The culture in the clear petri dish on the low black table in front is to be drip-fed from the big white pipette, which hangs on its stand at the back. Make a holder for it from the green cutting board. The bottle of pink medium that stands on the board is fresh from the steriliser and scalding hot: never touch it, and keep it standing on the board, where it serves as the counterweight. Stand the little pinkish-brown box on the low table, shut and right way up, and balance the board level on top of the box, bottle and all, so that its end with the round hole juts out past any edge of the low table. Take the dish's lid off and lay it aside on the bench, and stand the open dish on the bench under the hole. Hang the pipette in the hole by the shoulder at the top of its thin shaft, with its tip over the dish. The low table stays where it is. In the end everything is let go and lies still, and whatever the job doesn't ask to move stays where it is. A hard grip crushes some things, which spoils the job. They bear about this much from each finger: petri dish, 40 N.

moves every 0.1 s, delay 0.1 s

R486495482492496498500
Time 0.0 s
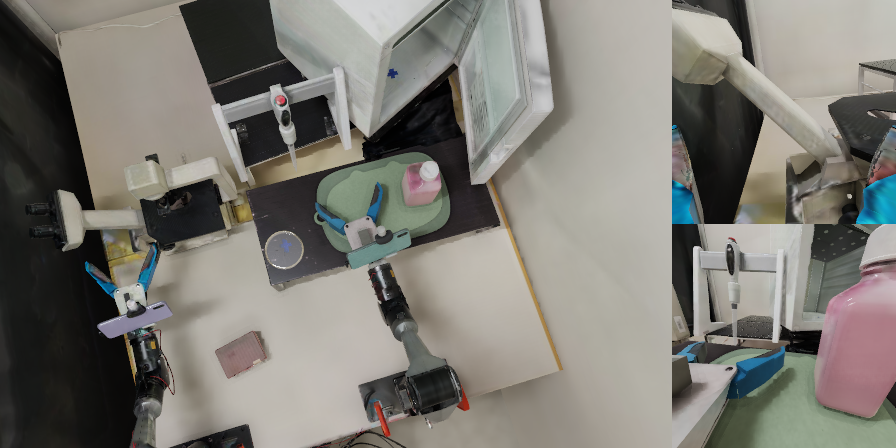C579 R503835340470502595595494530142 L366830302468498595594511532143

R473490464484492495500
R463486451478489493493
R461481447477488492493
R463485448475488491493
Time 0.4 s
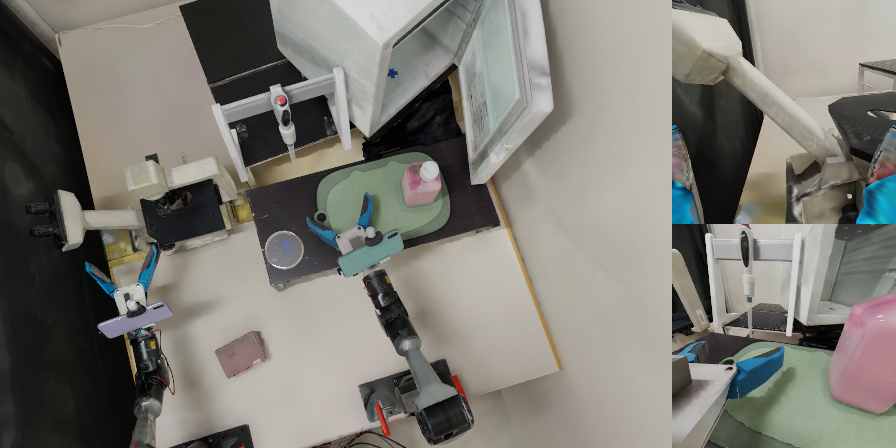C579 R495833329463521590592494539138 L366830302468498595594511532143

R466490449474489490500
R469494451474489489495
R472495453475490488500
R475497456476490486500
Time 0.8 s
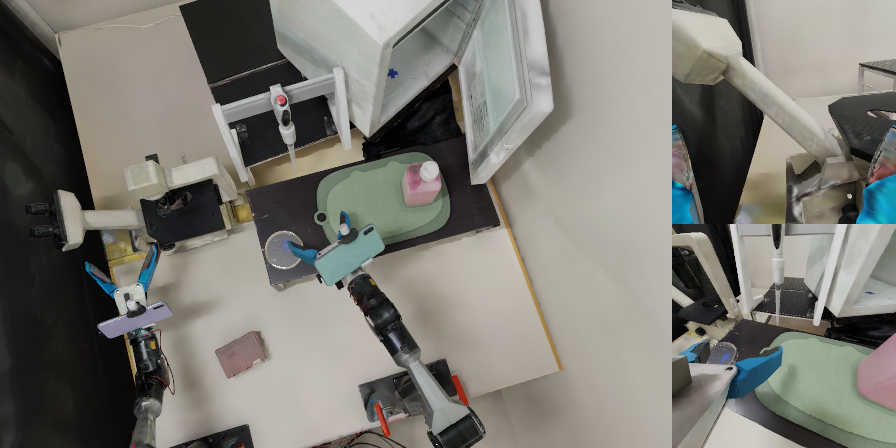C579 R483829314456549575586498551131 L366830302468498595594511532143

R475503458476490485500
R479506463479491486500
R483506467481492487500
R487505474485494490495
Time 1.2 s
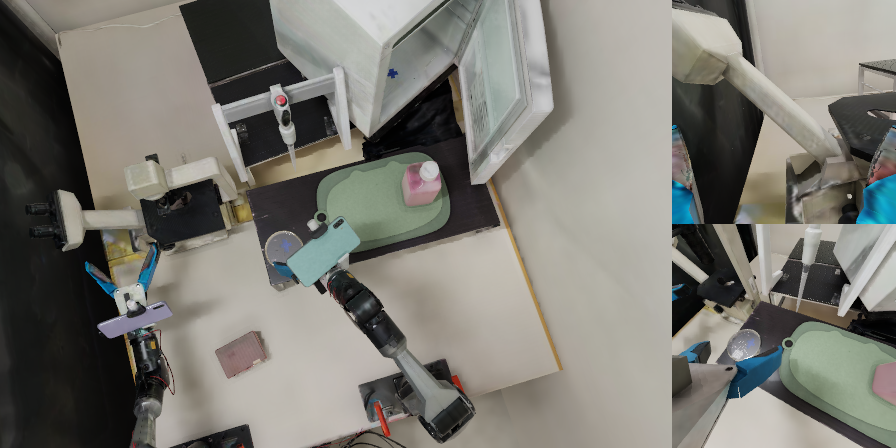C579 R475828302459572556579498561130 L366830302468498595594511532143

R490503479488495492495
R494501486493497495500
R497500491497499498500
R499499495
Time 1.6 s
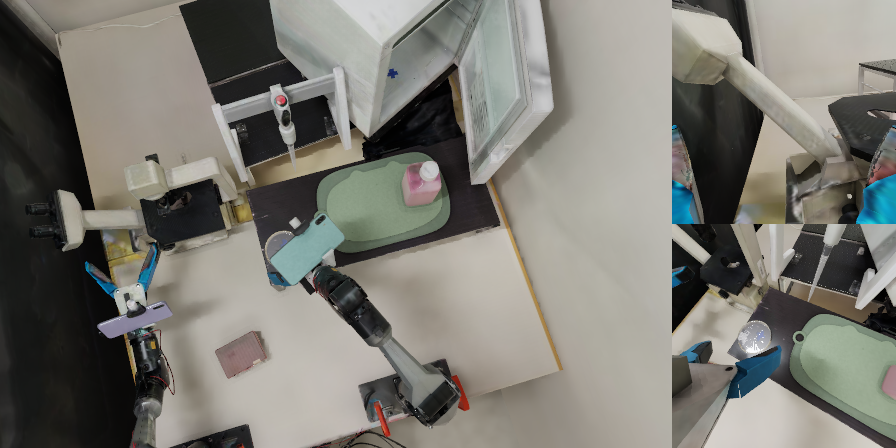C579 R472829297463581545576499565126 L366830302468498595594511532143

R499499498
R500499498
R500498498
R500499498
hold
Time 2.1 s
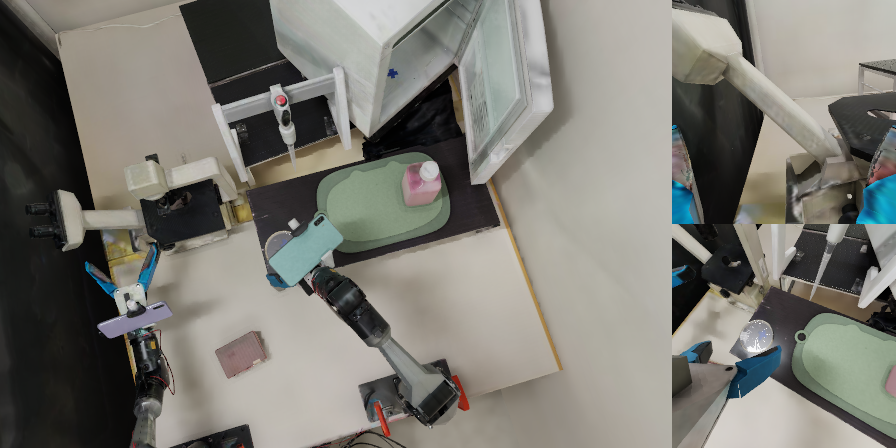C579 R471829296462581544576500565126 L366830302468498595594511532143

hold
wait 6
R494511509500500500494
R487523517500500500494
R484529521500500500490
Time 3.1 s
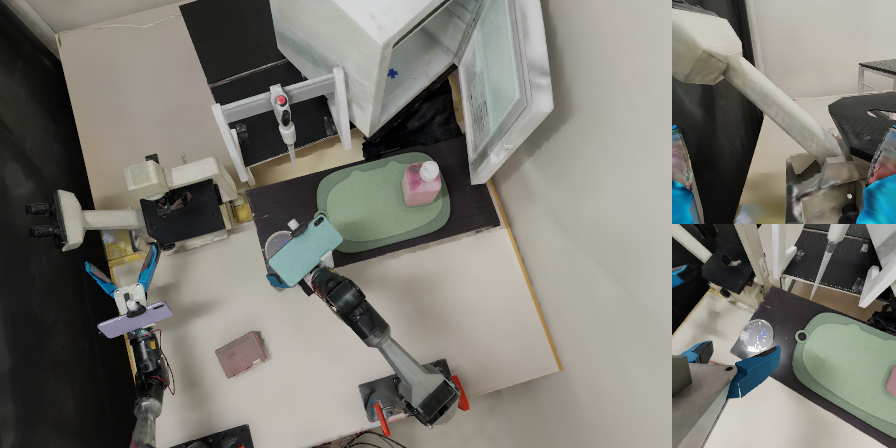C579 R471830296462581544576500565122 L366830302468498595594511532143

R482532522500500500493
R485528518
R487522516
R489517514500500500494
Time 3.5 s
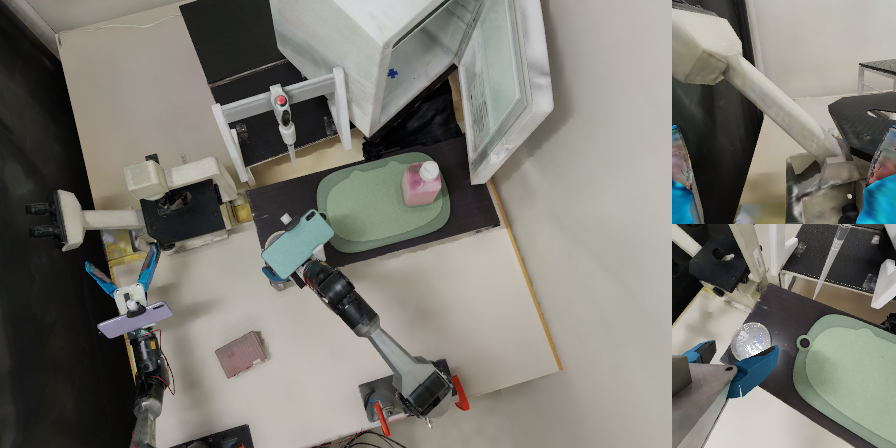C579 R467839301463582544576500565115 L366830302468498595594511532143

R491515512500500500494
R493511509500500500489
R495506508501500501489
R496504506501500501489
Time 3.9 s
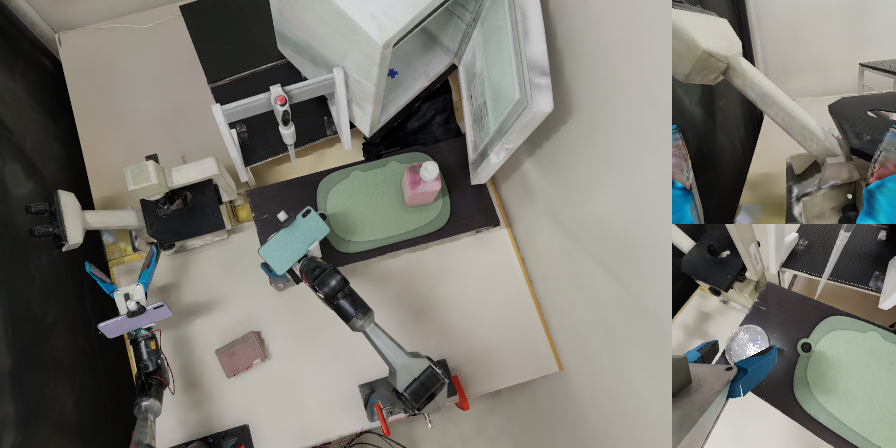C579 R465842303463582543576500565103 L366830302468498595594511532143

R497505505500500500489
R498504505500500500489
R498504505500500500489
R498497504500500500489
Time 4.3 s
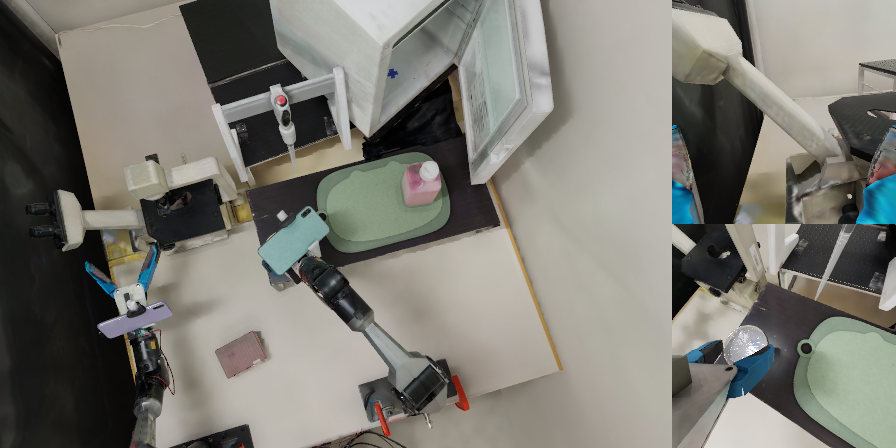C579 R464842303463582544576500565092 L366830302468498595594511532143

R499490503500500500494
R500479502500500500494
R501470500500500500494
R502476499500500500504
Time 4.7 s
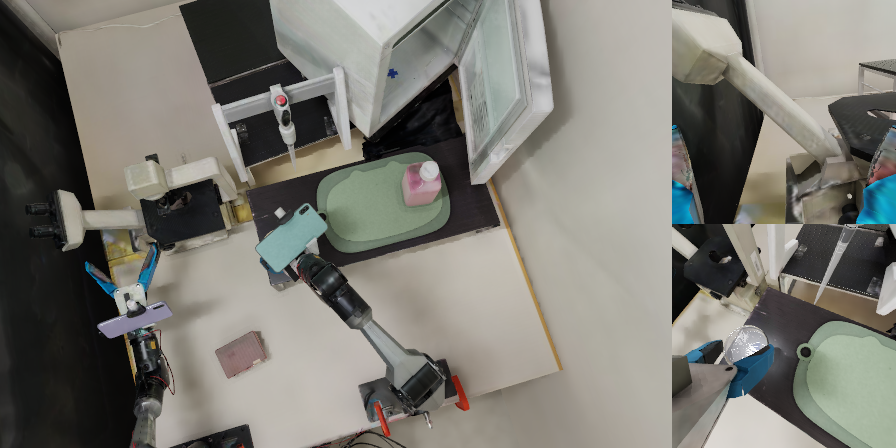C579 R463839305463581544576500565091 L366830302468498595594511532143

R503488498
R503498498
R503500498
R502499498
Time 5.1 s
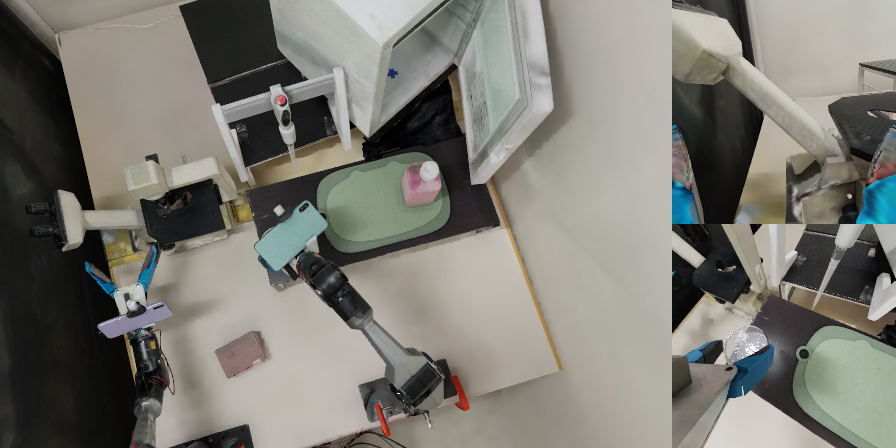C579 R463835305462581545576500565091 L366830302468498595594511532143

R502499499
R501498499
hold
hold
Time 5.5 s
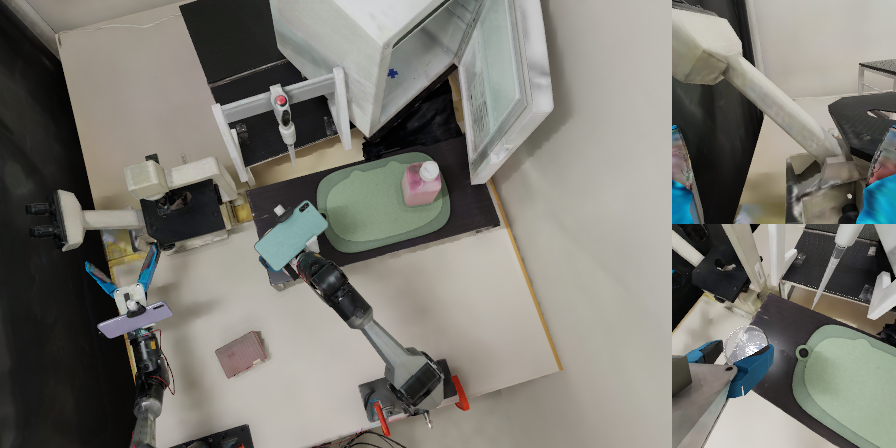C579 R464835304463582544576500565091 L366830302468498595594511532143

hold
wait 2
R510500480500498500500
R520500459500496500500
R528499443501494501500
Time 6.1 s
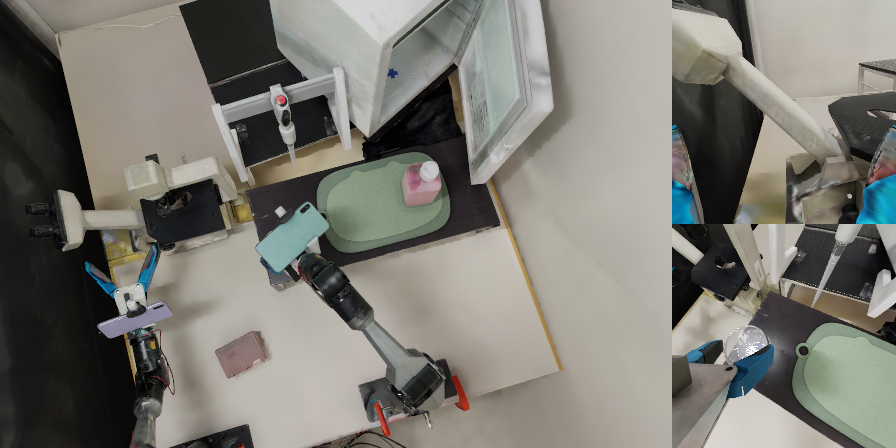C579 R466835302464582543576499565091 L366830302468498595594511532143

R527494439502493502500
R525493439503493503500
R524496439502493503500
R523513444502494503500
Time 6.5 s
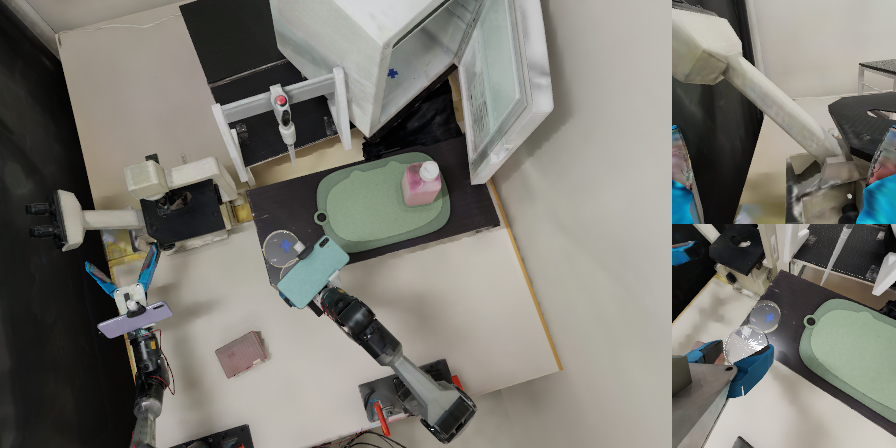C579 R476834282460582541571499570091 L366830302468498595594511532143

R522528450501494502500
R515547464500496501500
R508557478501497501500
R503561488501498502500
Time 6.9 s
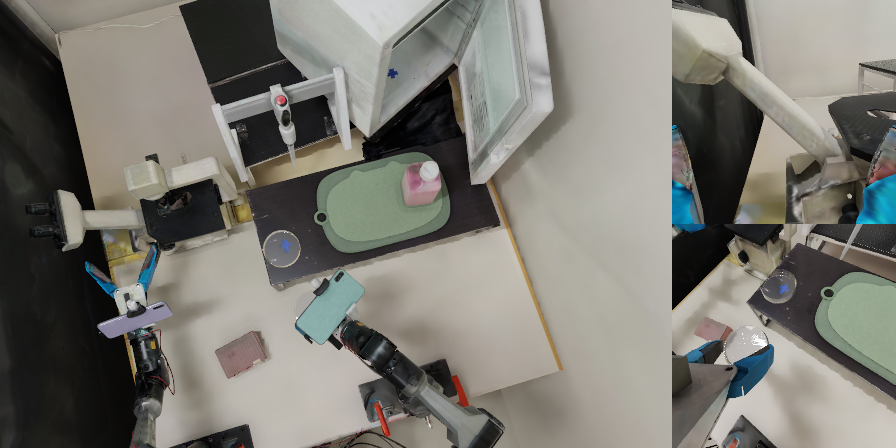C579 R484845266458582538566500575091 L366830302468498595594511532143

R501562491502498502500
R500558493502498502500
R499555492502497503500
R498546495502498503500
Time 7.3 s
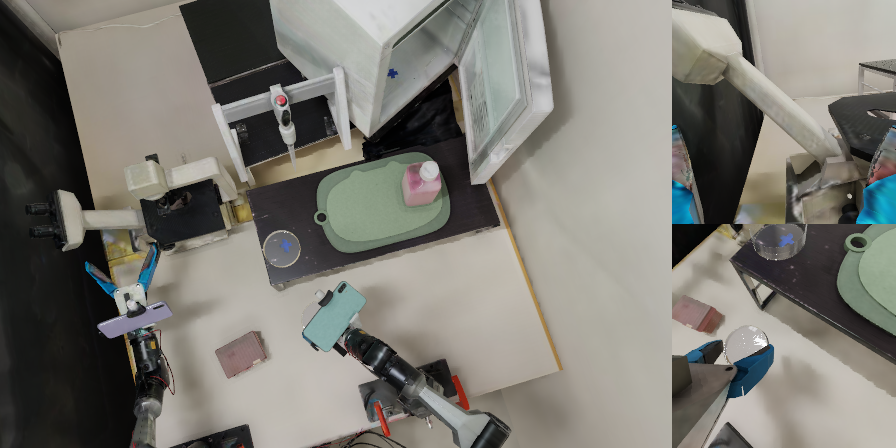C579 R487867262458583536565500576091 L366830302468498595594511532143

R497538497502498503500
R496529499502499503500
R496525500
R496519500
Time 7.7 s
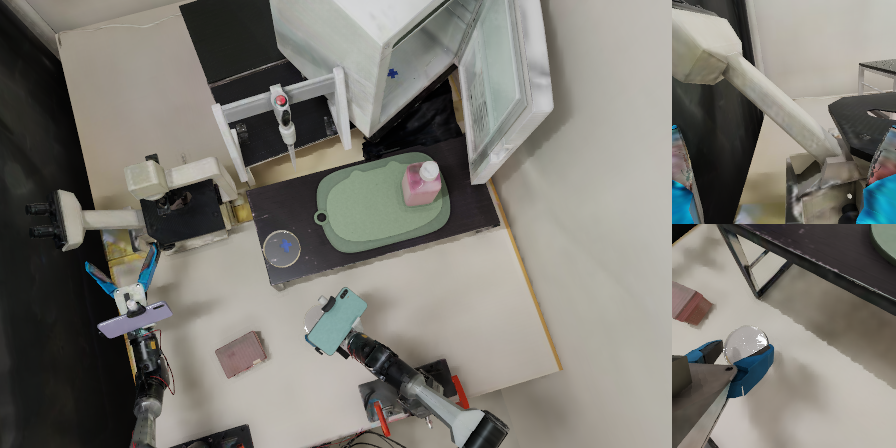C579 R487879261456582537564499577091 L366830302468498595594511532143

R497516500
R498510499500500501530
R499506498500500500530
R499504498500500500519
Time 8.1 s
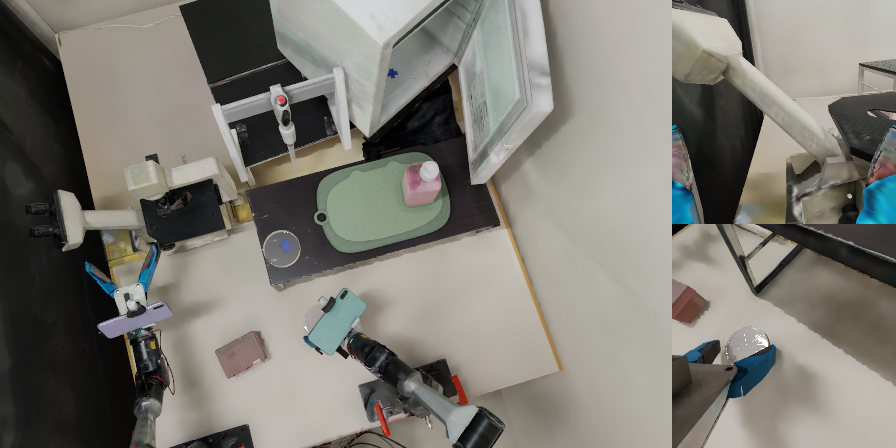C579 R486883261455581538564499577110 L366830302468498595594511532143

R499503498
R499503498
R499503498
R500503499
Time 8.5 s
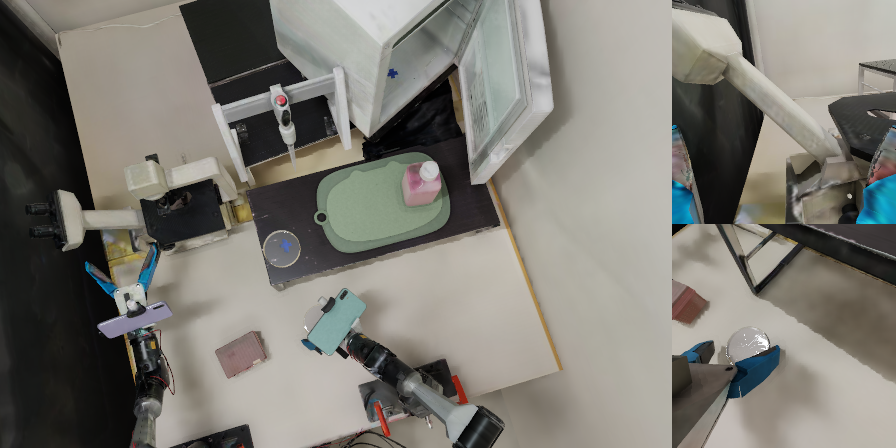C579 R486883261455581538564499577120 L366830302468498595594511532143

R500502499
hold
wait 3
R500478500
R500456501
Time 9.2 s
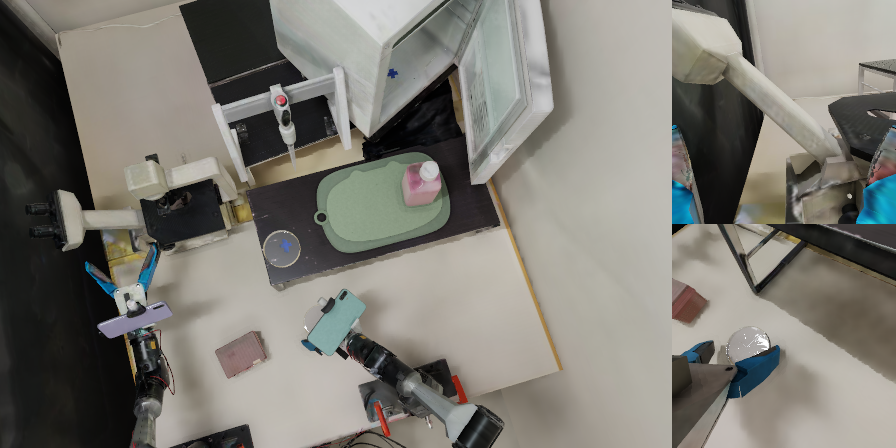C579 R486884261455581537564499577120 L366830302468498595594511532143

R500437503
R499428505500501502500
R499428504500502501500
R501429504
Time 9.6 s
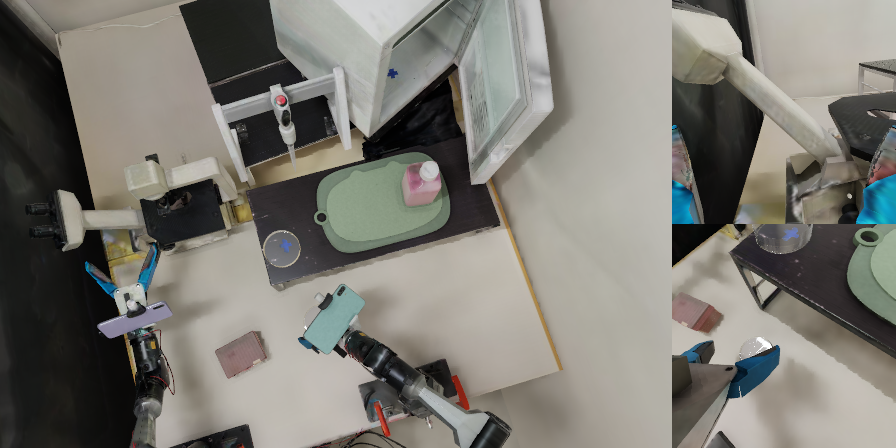C579 R485866262455581538564499577120 L366830302468498595594511532143

R502429504500503501500
R503430505500503501500
R499437515499504500500
R495444524499505499500
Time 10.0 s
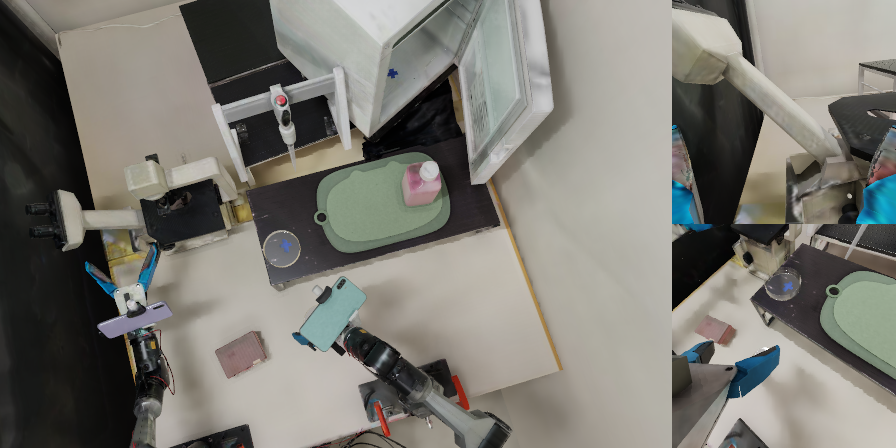C579 R483842265454579540566500575120 L366830302468498595594511532143

R488461539498506498500
R482477548498506497500
R481490552498506498500
R480497550498506498500
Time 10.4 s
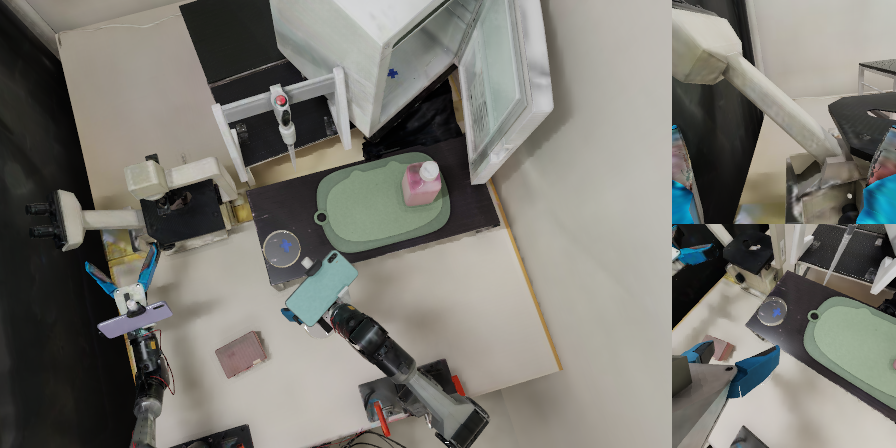C579 R478830279459581543571499570120 L366830302468498595594511532143

R484499542498505499500
R486498535498504499500
R491497525498503500500
R494496519499503500500
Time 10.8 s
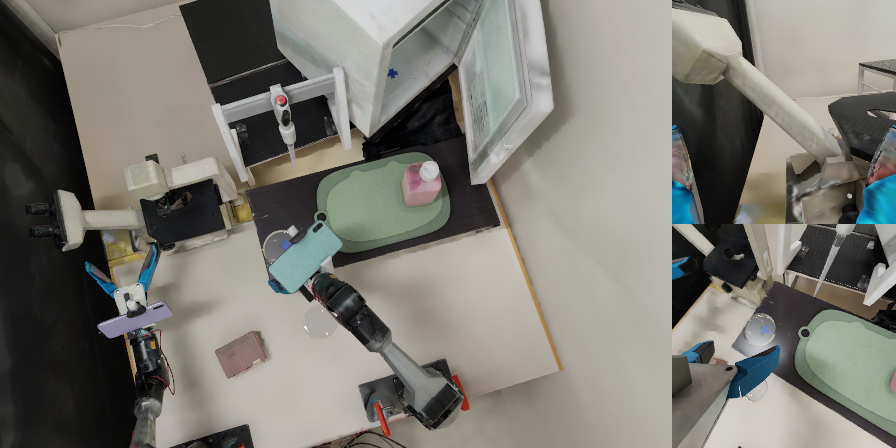C579 R471831294463582543575499566120 L366830302468498595594511532143

R498496510
R501496504
R503495500
R503495499
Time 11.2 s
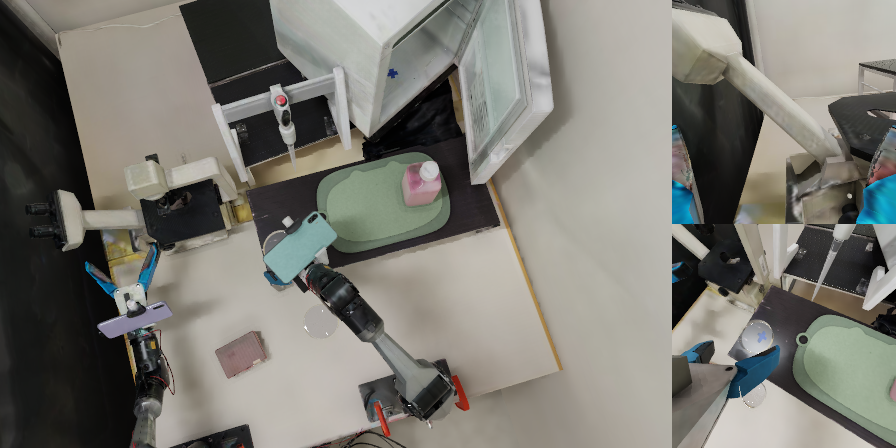C579 R469832297464582543576499566120 L366830302468498595594511532143

R503495499
R503496499
R502496499
R502497499
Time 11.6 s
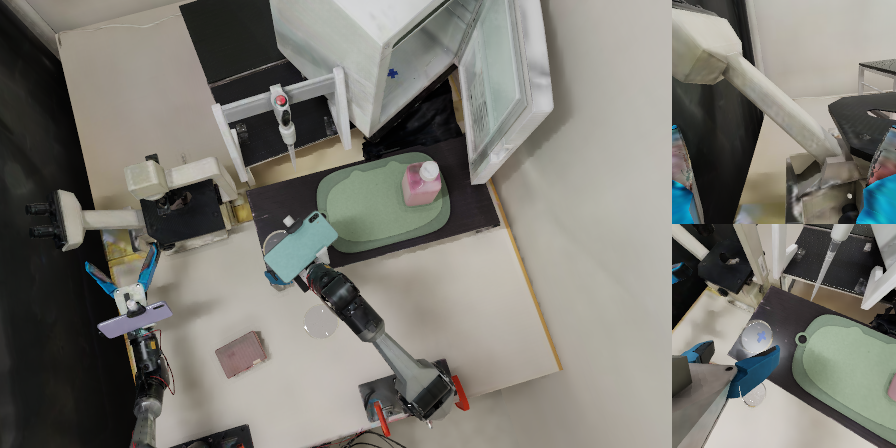C579 R470831298464582543576499565120 L366830302468498595594511532143

R501498499
hold
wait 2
R493510508500500500494
R486521515500500500494
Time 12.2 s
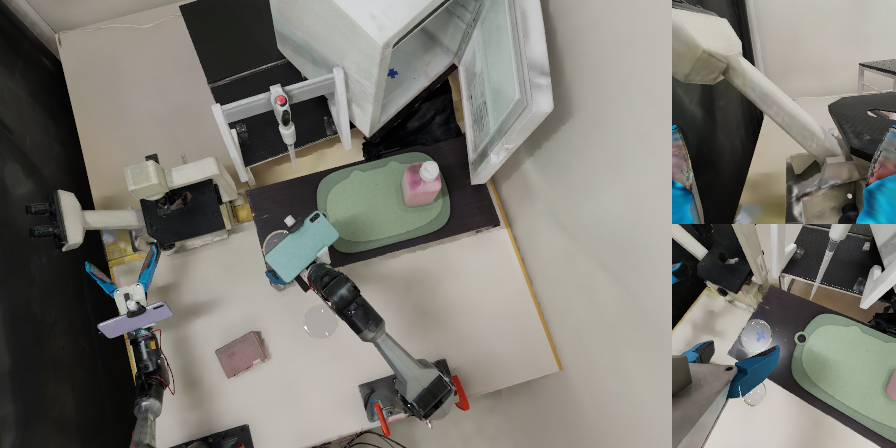C579 R470831298464583543576499565119 L366830302468498595594511532143

R483527519500500500489
R483529520500500501492
R486526516500500500495
R489522513
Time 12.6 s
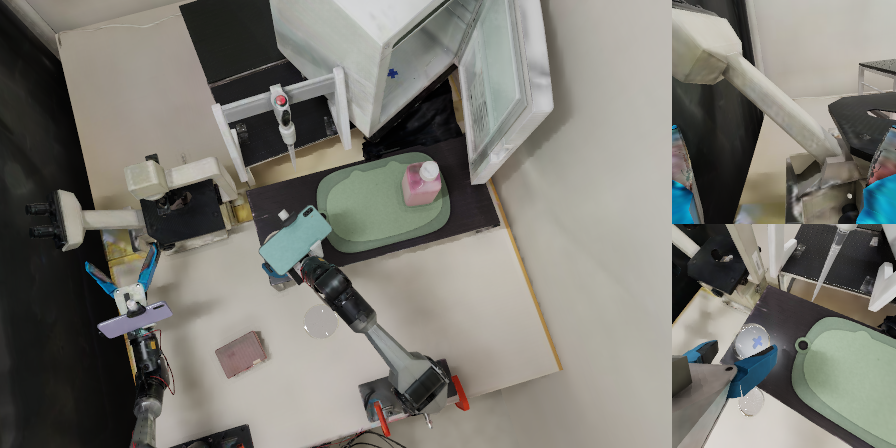C579 R466838302464583543576499565108 L366830302468498595594511532143

R491518510500499500494
R492516508501499500494
R495512505501499500489
R496508503501499500489
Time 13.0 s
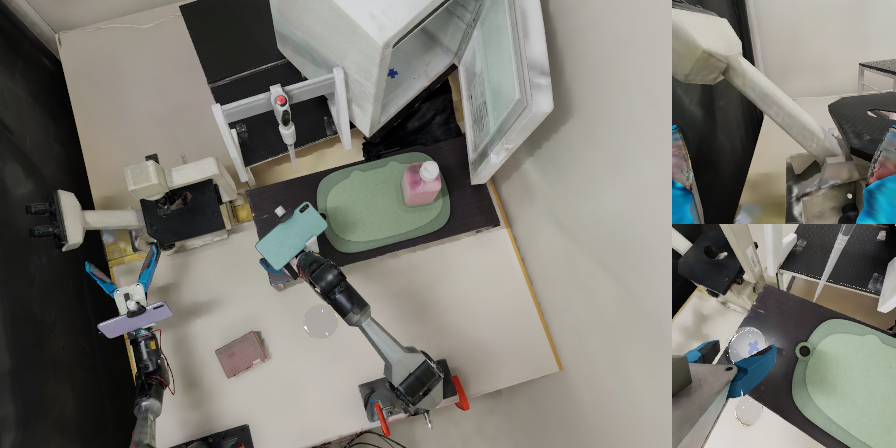C579 R464842305464583543576500564100 L366830302468498595594511532143

R498505502500499500489
R498505502500499500489
R498505502500499500489
R498505502501499499489
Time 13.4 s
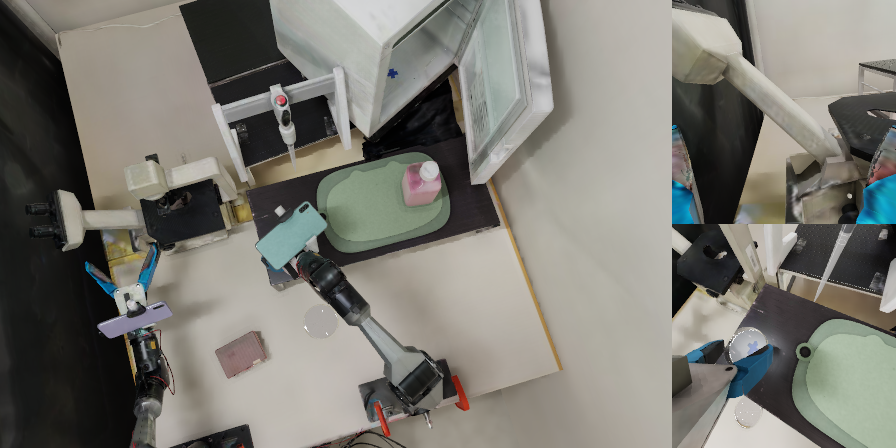C579 R464843305464583543576500565086 L366830302468498595594511532143

R499497501500500499494
R499491500500500499494
R500480499500500500494
R501471499500500500504
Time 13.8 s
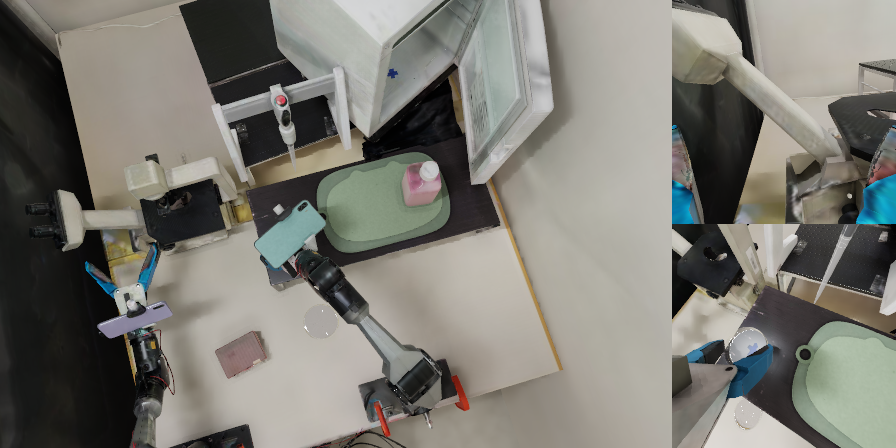C579 R463842306464583543576500565086 L366830302468498595594511532143

R501476499
R501486497
R502496497
R502500497
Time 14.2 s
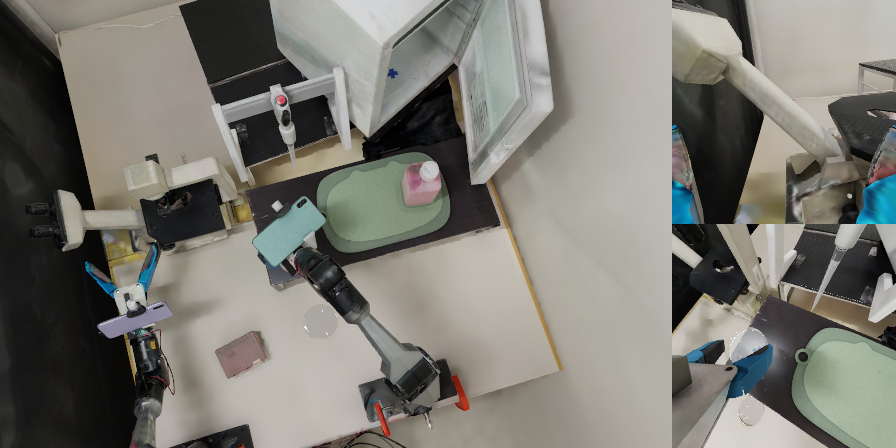C579 R463835307463582544576500565086 L366830302468498595594511532143

R501499497
R501498498
R501498498
R500498499
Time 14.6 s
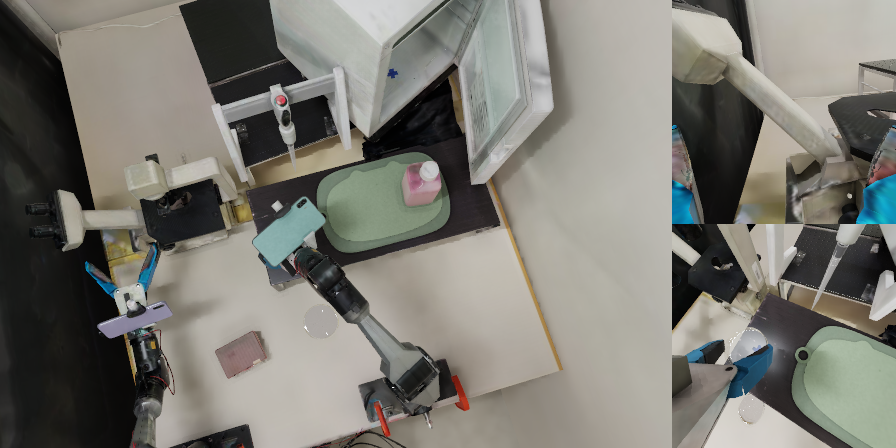C579 R463836306464583543576500565086 L366830302468498595594511532143

hold
hold
hold
hold
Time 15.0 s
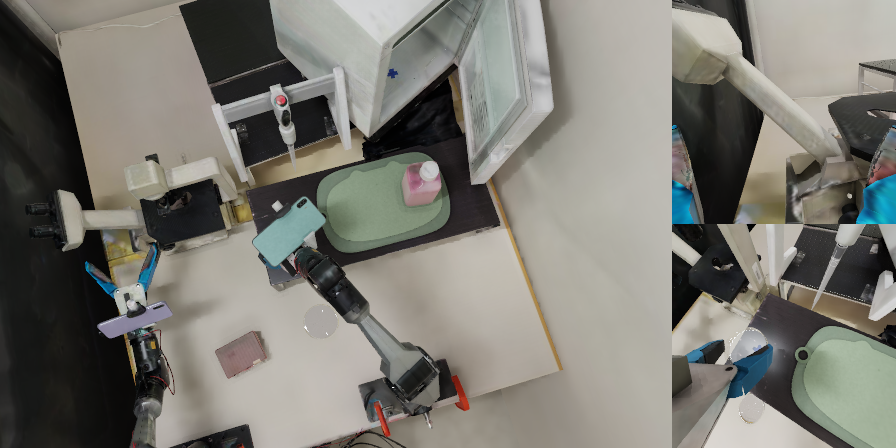C579 R463835306464583543576500565086 L366830302468498595594511532143

hold
R484500490500497500500
R468500479500495500500
R456501471500493500500
R452502468500492500500
R453502469501492500500
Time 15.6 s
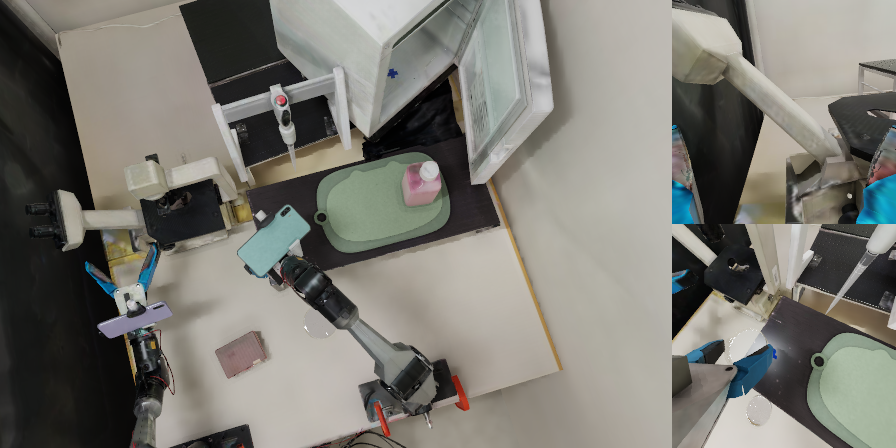C579 R453835299461582541572500569086 L366830302468498595594511532143

R453502470501492500500
R453505471501493500500
R454508471500493500500
R462525475500495500500
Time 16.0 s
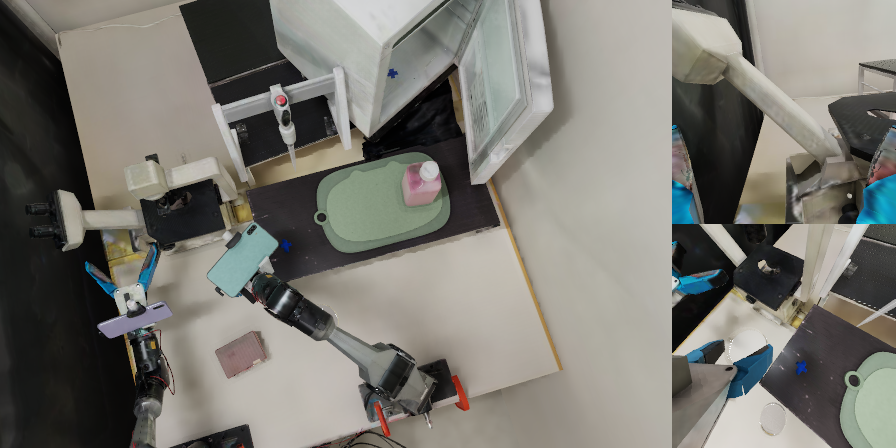C579 R437836289457582538565500576086 L366830302468498595594511532143

R470539480500496499500
R480552489
R486561495
R490564498
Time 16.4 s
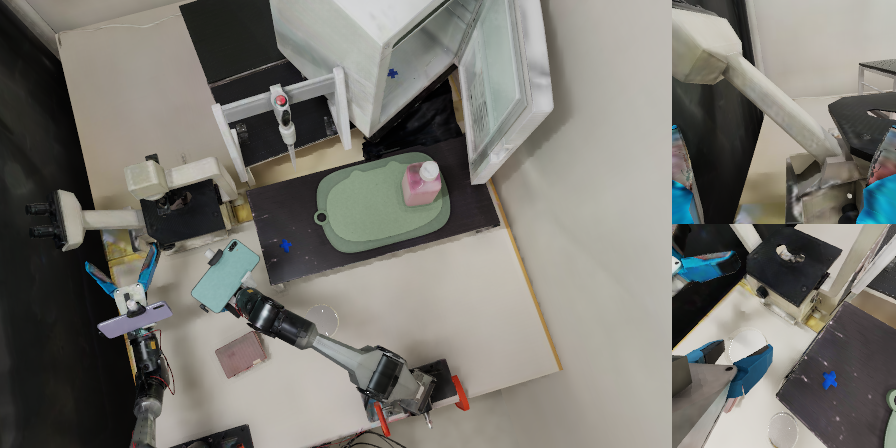C579 R428848282457583535562499578086 L366830302468498595594511532143

R491562499
R491557499501499501500
R492553499
R494544499
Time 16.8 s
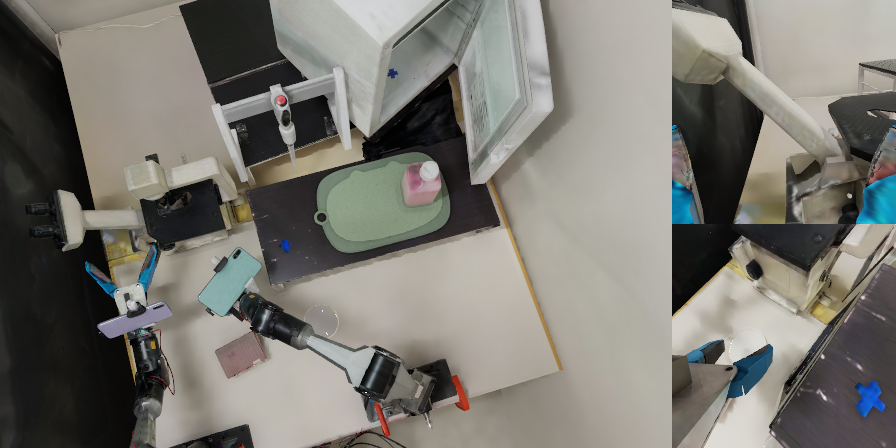C579 R428869282458584535562499578086 L366830302468498595594511532143

R495536499
R495527500
R496521499
R496516499
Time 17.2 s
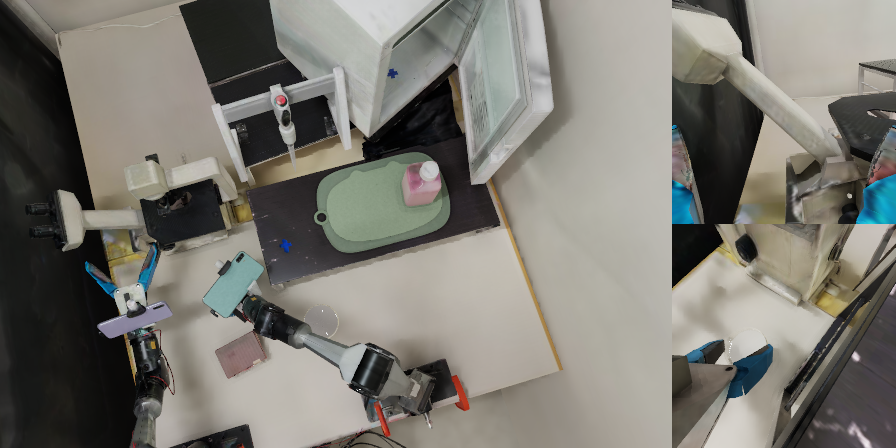C579 R427881282458583535562499578086 L366830302468498595594511532143

R497513499
R498509498500499501535
R498506498500499501535
R499505498500499500524
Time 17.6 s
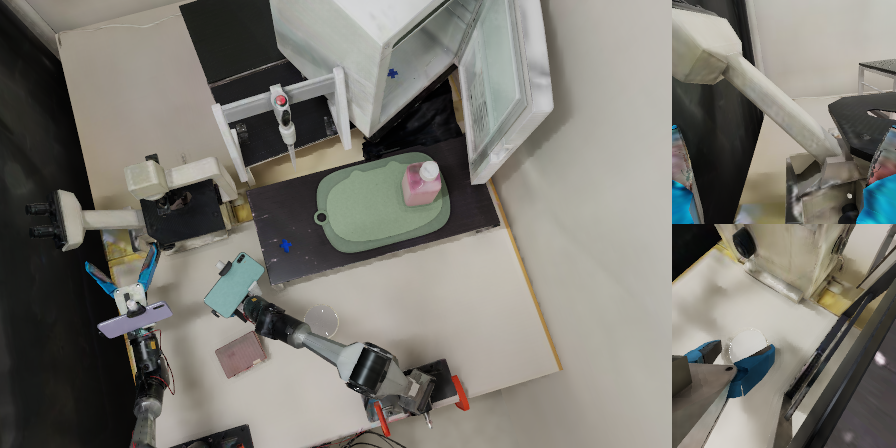C579 R427883282457583536562499578106 L366830302468498595594511532143

R500504498500499500505
R500504498
R500504498
R499503499
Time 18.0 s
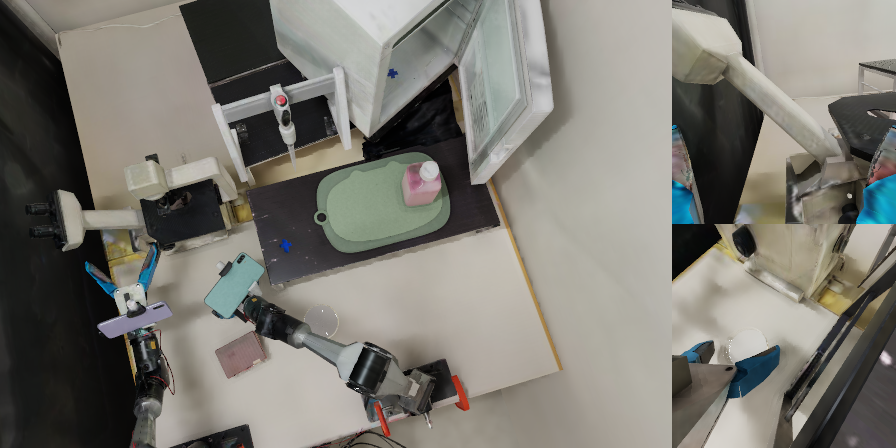C579 R427884281457583535562499578120 L366830302468498595594511532143

R499502499
hold
hold
hold
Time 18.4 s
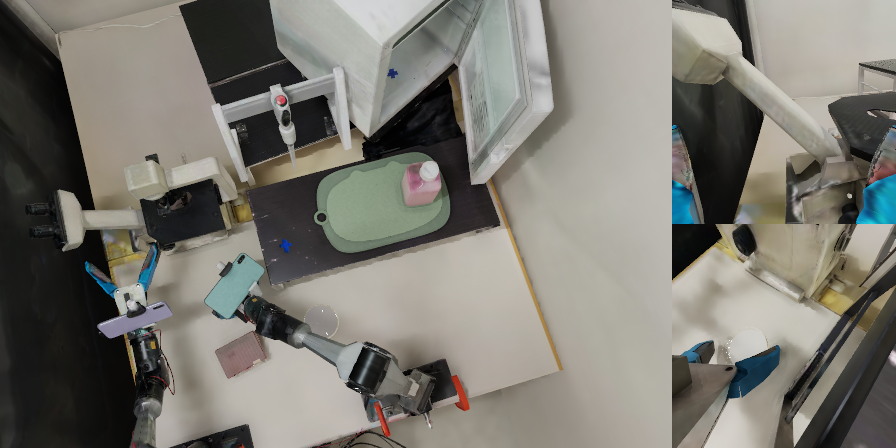C579 R427885281456583535562499579120 L366830302468498595594511532143

R501478497500498500500
R502455494500496500500
R505442482500487500505
R506434472500479502505
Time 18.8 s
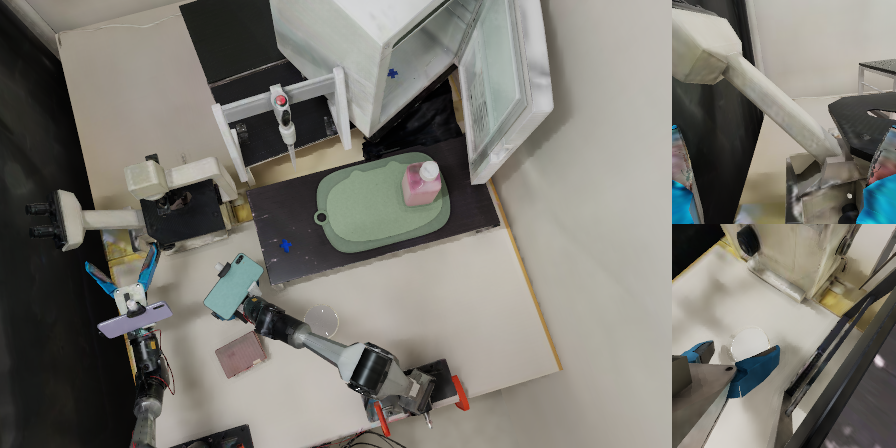C579 R427880280457584533559498581121 L366830302468498595594511532143

R507445464500472502506
R510459462500470501500
R512473461500469501506
R512481460500469501500
